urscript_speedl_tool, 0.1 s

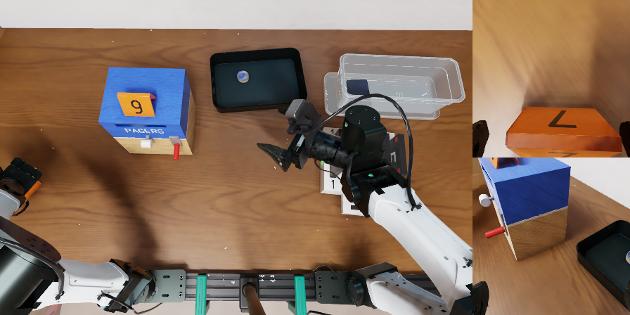R 78 581 261, -82 31 48, 50 0 86, 91. L -564 730 176, -54 77 35, 55 1 84, 90. Camera 786, 0 95 32, 100 0 0

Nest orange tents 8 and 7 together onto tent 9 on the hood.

speedl(in_tool([0.000, 0.000, 0.000, 0.00, 0.00, 0.00]), a=5) # right
rq_move(1) # right
speedl(in_tool([0.002, -0.006, -0.002, 0.01, 0.04, -0.02]), a=5) # left
rq_move(27) # left
